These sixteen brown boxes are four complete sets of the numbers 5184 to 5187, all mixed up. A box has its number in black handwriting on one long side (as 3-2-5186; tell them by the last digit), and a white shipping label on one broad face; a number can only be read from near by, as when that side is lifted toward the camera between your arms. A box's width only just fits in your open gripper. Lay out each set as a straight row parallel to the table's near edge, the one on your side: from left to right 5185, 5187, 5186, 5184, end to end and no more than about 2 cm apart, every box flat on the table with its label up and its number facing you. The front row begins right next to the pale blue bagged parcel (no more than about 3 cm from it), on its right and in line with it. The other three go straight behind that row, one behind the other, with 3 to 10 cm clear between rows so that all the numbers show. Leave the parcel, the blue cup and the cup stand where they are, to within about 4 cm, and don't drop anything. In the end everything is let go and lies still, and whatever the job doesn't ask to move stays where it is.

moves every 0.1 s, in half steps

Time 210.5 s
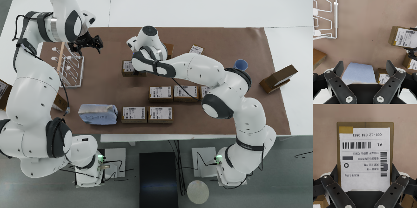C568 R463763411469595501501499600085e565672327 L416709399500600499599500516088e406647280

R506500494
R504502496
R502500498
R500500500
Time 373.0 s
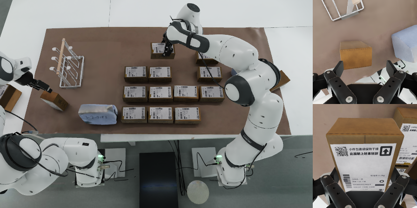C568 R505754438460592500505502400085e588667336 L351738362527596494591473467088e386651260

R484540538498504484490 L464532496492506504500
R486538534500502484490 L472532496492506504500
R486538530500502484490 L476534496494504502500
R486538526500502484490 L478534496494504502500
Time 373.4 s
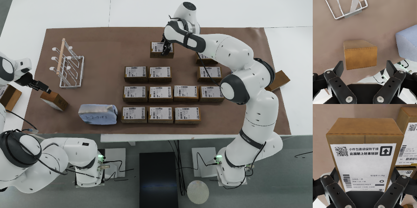C568 R505756442464593500500499400085e586671339 L349740363525597494591474467088e386650262

R486538524500500486490 L482536494494504502500
R488540522502498486490 L484538494494504502500
R490538520502496488490 L484534492494504502500
R490534516504496490490 L486528492494504500500
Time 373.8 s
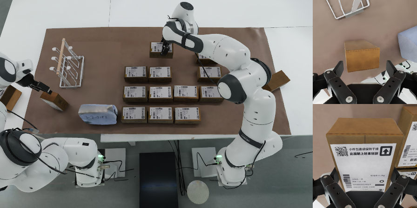C568 R504759443466594499497498400085e584673340 L348743363525597494591475467088e386650263

R490528514504494490490 L484522492494504500500
R492524512504494490490 L484518492494504500500
R492522512504494492490 L486516494494504500500
R492524512504492492490 L486516494494504500500
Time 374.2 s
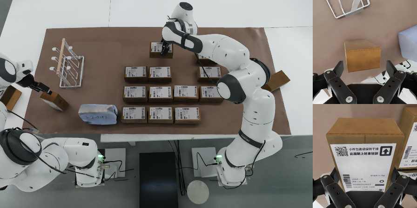C568 R504760443467595500497499400085e583674341 L348744362525597493591474467088e386650263

R490522510502494494490 L488516494494504500500
R492516508502496496490 L490510498
R496508506 L494504502
L496496504
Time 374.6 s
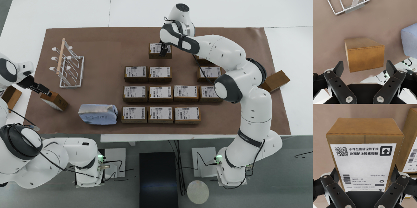C568 R503763445470595500499500400085e582676342 L346747361525596490590473466088e387649266

R504496500 L500492504
R504494498 L502492504
R502496496 L504494502
R502496496 L506496500
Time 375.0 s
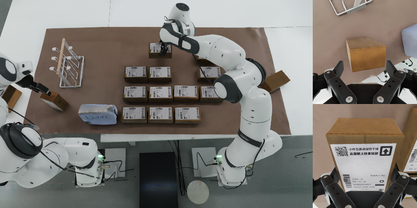C568 R503762445470595500499500400085e582676343 L346746362524597490590474466088e387649267

R502498494 L506496498
R502498494 L508498498
R502498496 L506498498
R502498496 L506498498
R502498496 L506498498
R502498496 L506498498
R502498496 L504498500
R502498496 L504498500
R502498496 L504498500
R502498496
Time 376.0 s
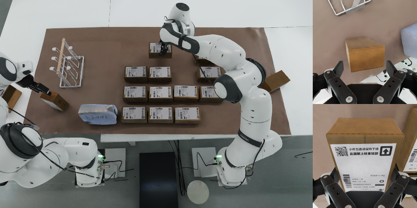C568 R503762445470595500499500400085e582676343 L346746362524596490590474466088e387649267

R502500496
R502500496
R502502496
hold
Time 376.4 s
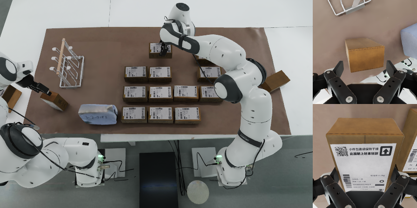C568 R503762445470595500499500400085e582676342 L346746362525596490590473466088e387649267

hold
hold
hold
hold
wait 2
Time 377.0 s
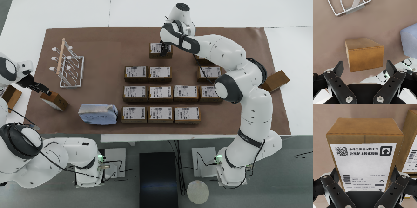C568 R504762444470595500499500400085e582676342 L346746362525596490590473466088e387649266

hold
R496512504 L500514500
R496524506500502500490 L500526498
R496538506 L500536500
R494550508 L500544500
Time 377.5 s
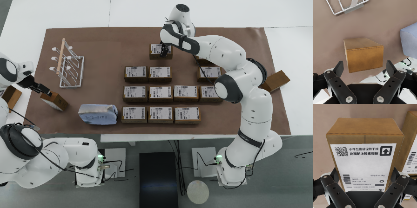C568 R504764444471596499499499400085e582676342 L347747361525596490590473466088e387649266

R494560510 L498542504
R492566512 L498540504
R492564514 L504530502
R490560514 L510524500
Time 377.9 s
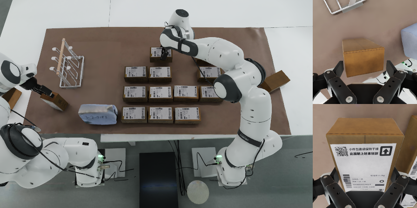C568 R504772443471596499498499400085e581677343 L349750361525596489590472466088e387649266

R490550516 L514520498504500504500
R490542516 L518516498504500506500
R490536516 L518514498506498508500
R490532514 L516512496506498510500
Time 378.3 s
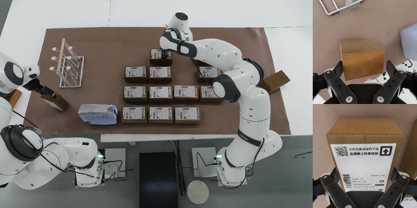C568 R504776443471596499497499400085e581679344 L351752361525596490590473465088e387649265

R490528514 L512518494506498512500
R490524514 L506524492504498512500
R490520514 L502528492504500514500
R490518514 L498530492502500514500
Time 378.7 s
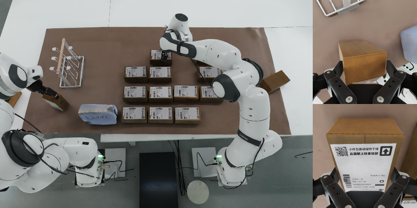C568 R504778443471596500497499400085e581679345 L353753360523597492591476465088e388650262

R490516514 L496524494502500512500
R490514512 L496524494504500516500
R490512510 L494522496506500520500
R492510508 L492520496508500526500
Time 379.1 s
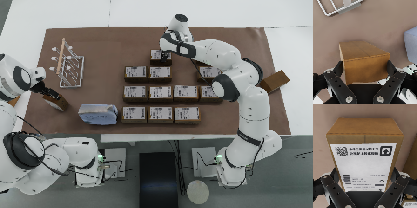C568 R504779444471596500498500400085e581680345 L354755360518598493591481464088e389650260

R492508508 L492518496510498530500
R494508506 L492522496510498532500
R496508504 L490530496512500532500
R498508500 L492524496508500524500
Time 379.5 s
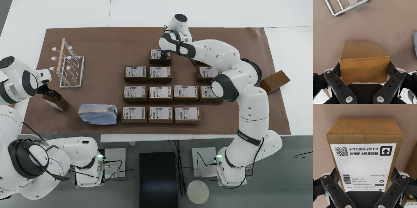C568 R503779445470595501498500400085e580681346 L353756360505600498593494464088e392652255

R500508498 L496518494506500516500
R500508498 L496512494502500510500
R500508498 L494510496502500506500
R500508496 L494510498502500506500
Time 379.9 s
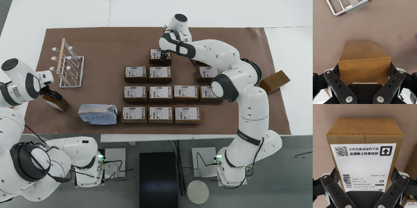C568 R503779445470595501498501400085e580681346 L353757360503600499593497465088e393652254

R500508496 L494510498502500506500
R500508496 L494508498
R500508496 L498504496
R500508496
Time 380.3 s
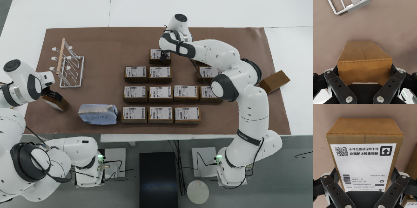C568 R503779445470595501498501400085e580681346 L353758360500600500593500464088e393652253

R500508496
R500508496
R500508496
R500508496
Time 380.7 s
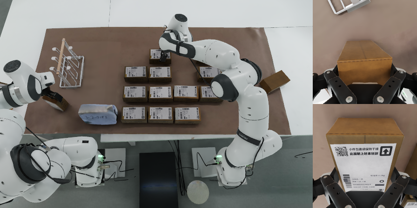C568 R503779445470595501498501400085e580681346 L353758359500600500594500465088e393653252

R500508496
R500508496
R500508496
R500508496
R500508496
R500508496
R500508496
R500508496
R500508496
R500508496
R500508496
R500508496
R502506496498500500514 L498498502500502500460
R502506494 L498498502500502500460
R504498492 L498490502498502500460
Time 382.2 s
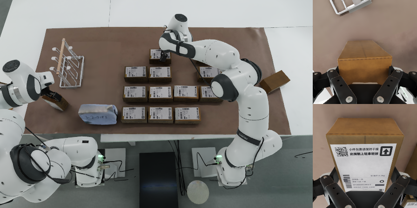C568 R503779445470595501498500400088e580681346 L352758360500600501594500465082e393653252

R508490488 L502486500498502500460
R510466488 L504468500498498498460
R514444486 L504448500498496496460
R514414476498500502500 L510420500498488492490
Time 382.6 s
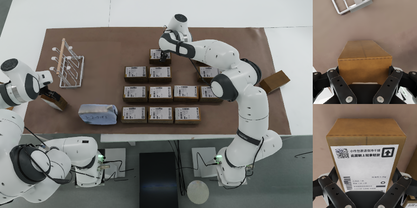C568 R503779446470595501499501400089e580681346 L351755360500600500594500466082e393653252

R516388464494498500500 L516400502500482488490
R509364444490494500500 L526384504502472480490
R503350428486492500500 L532374506502464476490
R497360424486492502500 L534370506500458472490
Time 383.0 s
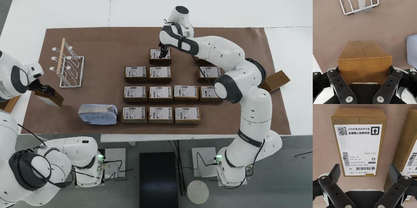C568 R502763442469595498502499400089e582676342 L352739359507600501598493479082e394654248

R495376426486494502500 L536368508498456470490
R495392428486494500500 L534368510496454468490
R495402432486494500500 L534368510494454468490
R491404432486496500500 L538376514490454468490
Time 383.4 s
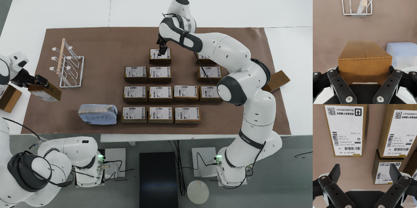C568 R499749435468595493506494400089e583671338 L355720359520598504598479502082e394655248

R491404432486496500500 L542386517488454468490
R491404428486496500500 L558408525486454466490
R491404426486498498500 L570426533484456466490
R491410424486498498500 L586454539482458468490
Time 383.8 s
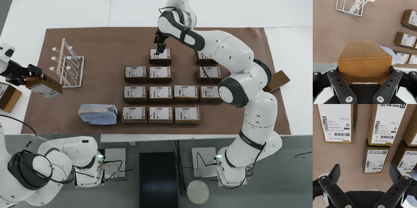C568 R496738428467594487511491401089e583669336 L363706359534594507590465526082e395654249

R491414424486500498500 L598472541480460468490
R497430436488502498500 L584486537482470474490
R497434436488502498500 L588494535482472474490
R497436432488502498500 L592498535484472474490
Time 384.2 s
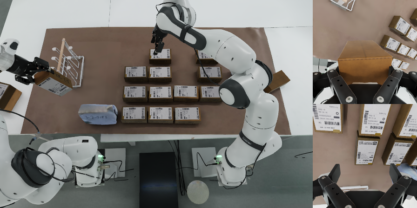C568 R492730422467593483515488402089e582668334 L374703362543590507580458543082e396653250

R499440434488504498500 L588500531484474476490
R497438430488504496500 L594504531484472474490
R497436426488502496500 L600504531482470472490
R499440430488502496500 L594504529484472474490
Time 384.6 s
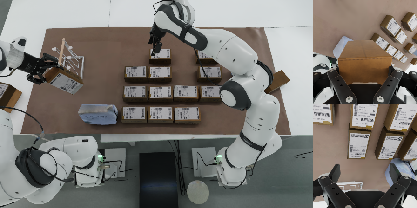C568 R489724416467592480517485403089e582666332 L387702365552585506568454557082e398653251

R499438428488502496500 L596504529484472474490
R499436426488502496500 L600504531484470474490
R499440430490502496500 L592504531486472476490
R499440428490502496500 L596504531484472474490
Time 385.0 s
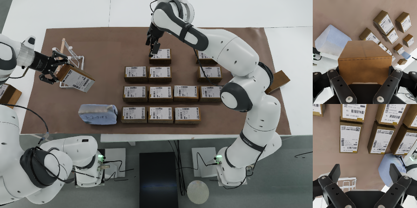C568 R486718409466591477520482404089e582665330 L399703368559580506556454569082e399653252

R499440426488502496500 L600502529482470474490
R501444430488504496500 L592500527484474474490
R501442432488504496500 L596502527482472474490
R501442430488504496500 L600502527482472472490
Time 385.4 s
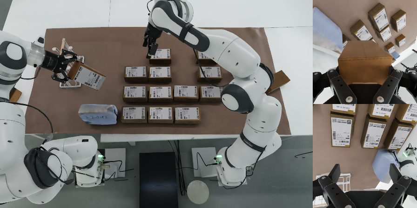C568 R483713403466590473522480404089e581664329 L411703370567574506542456579082e401653252

R503446434490502496500 L592502525482474474490
R503452436490502494500 L596508525480474474490
R503456438490504494500 L600510525478472474490
R505462444490504494500 L592510523482474474490
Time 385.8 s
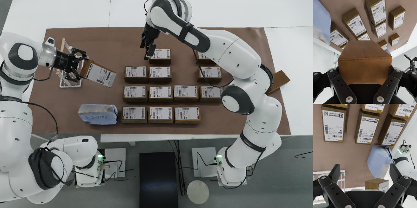C568 R480709397466589471524478405089e581663327 L424704373573568507528461588081e402653252

R505464446492504494500 L594516523480474474490
R505466446492504494500 L598520523478474472490
R507468450492504494500 L590520521478476474490
R509474452492504494500 L594524521476476472490
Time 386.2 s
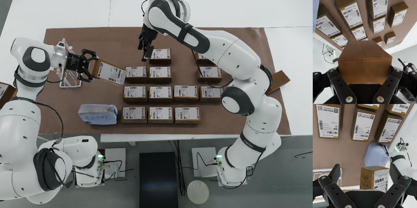C568 R478707394466589469525477406089e580663327 L436707375579561508515469594081e403653253

R509480458492506494500 L596526523474476472490
R512484460492506494500 L588524523476478472490
R512490462492506494500 L592528525474480472490
R512494464492506494500 L590528529472480472490
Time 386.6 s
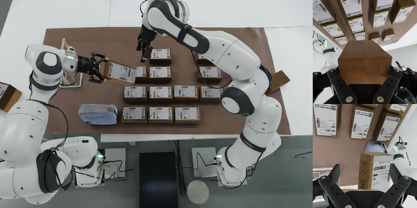C568 R477707392466588468526476406089e580663327 L447710376584553509503478598081e403652253

R512496464492506494500 L586528531472482474490
R510502466494506494500 L578528531474484476490
R510504468494506494500 L568524531478486478490
R510504472494508494500 L558520529480486480490
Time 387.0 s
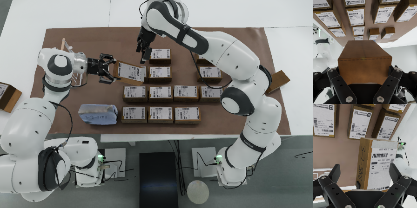C568 R476708391467588467526475407089e580663326 L457714378588547510495489599081e403651256

R510502474496508494500 L550516527482488482490
R510500478496508494500 L538510524486490486490
R508498478496508496500 L534508522488492486490
R508500478496508496500 L532508522488492486490
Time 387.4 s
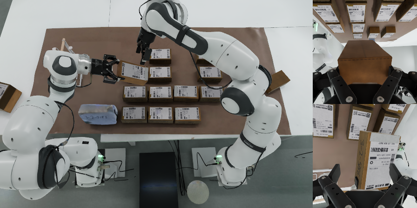C568 R476709390467588467526475407089e580663326 L461715379589544510492494600081e402651258

R508500480496508496500 L534510522488492486490
R508502478496508496500 L536512524488492488490
R508500478496508496500 L532510522490492490490
R506500478496508496500 L526508522492494490490
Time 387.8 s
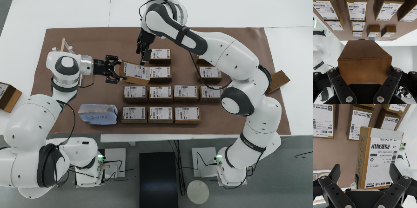C568 R476710390467588467526475407089e580663326 L463716379590542510491497600081e402650259

R506502478496508496500 L522504520494494492490
R506500478496508496500 L518504520494494492490
R508498478496508496500 L518502518494494492490
R508496480496508496500 L518502518494496492490
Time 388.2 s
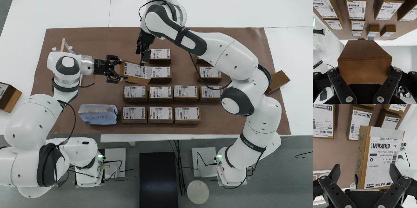C568 R475711390467588467526474407089e579663326 L464716380591541510489498599081e402650260

R510494480496508496500 L516504516494496494490
R510494480496508496500 L510504512496498496490
R510494480496508496500 L506500510
R510494482498506496500 L502496506
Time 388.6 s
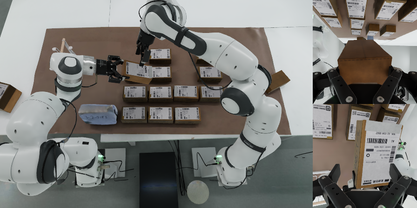C568 R475711389467588466524473407089e580663326 L466718381591539511488501599081e402649262

R512492484 L500492504
R512492488 L500492502
R510492492 L500496500
R508496498
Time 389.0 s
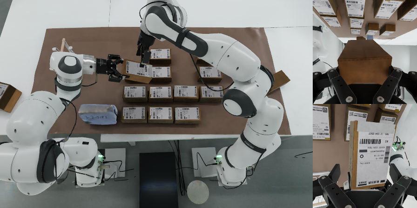C568 R476710387468589467522473406089e580661324 L466717382592539511488500599081e402649263

R504500502
R502504504
R498504504
R496502504
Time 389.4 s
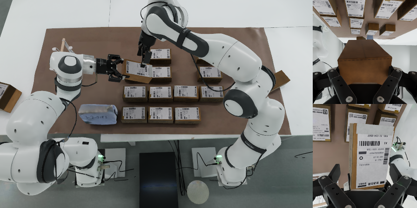C568 R477710387468589467522473406089e581661324 L466717382592539511488500599081e402649263

R496500502
R496498502
R496498502
R496500502
R496500502
R496500504
R496500504
R496500504
R496500504
R496500504
R496500500496502504500
R496500498494506506500
R496500496492510506500
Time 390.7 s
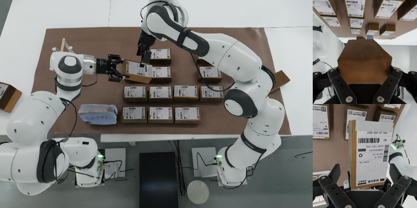C568 R476709387465587466521472406089e581661324 L466717382592539511488500599081e402649263

R500502492490512506500
R498518490492510502500
R494534486494508500500
R492542486498506498500
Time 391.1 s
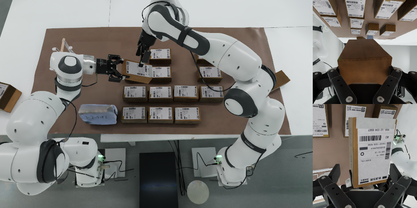C568 R474711387462585464519469407089e582661324 L466717382592539511488501599081e402649263

R490544484
R492536480
R496528478
R500518468
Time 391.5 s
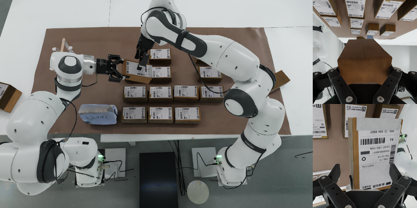C568 R472716386461585464519469407089e582661324 L466717382592539511488501599081e402649263

R505510458
R509506450
R515502446
R519500446504504496500
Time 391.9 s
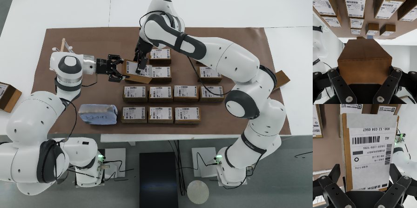C568 R471717382461584463519468407089e582660322 L466717382592539511488501599081e402649263

R521500450506506496500
R519502458510508496500
R520506462514510496500
R516510466520512496500
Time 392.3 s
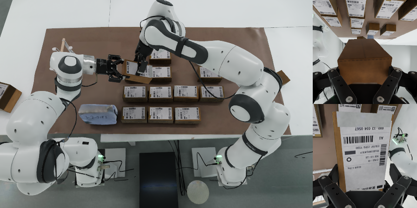C568 R470717379459585468517473405089e584656317 L466717382592539510488501599081e402649263

R516514468526516496500
R516518472528516494500
R520520476530516492500
R524520484526514490500 L498498502
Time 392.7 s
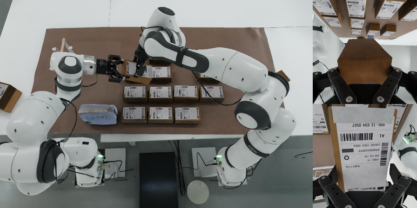C568 R468718379456587480512484402089e586653311 L466717381592539510489501599081e402649263

R524520490522512490500 L498498502
R524520496518510490500 L498496502
R524518496514508490500 L498496502
R526516500514506490500 L498496502
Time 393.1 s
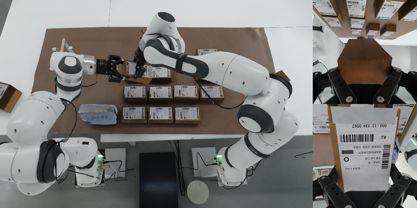C568 R468720380455588487509490401089e587652309 L466717381592539510489501599081e402649263

R526512504512506490500 L498496502
R526508506512506490500 L498498502
R526504504510506492500
R526504502510506492500
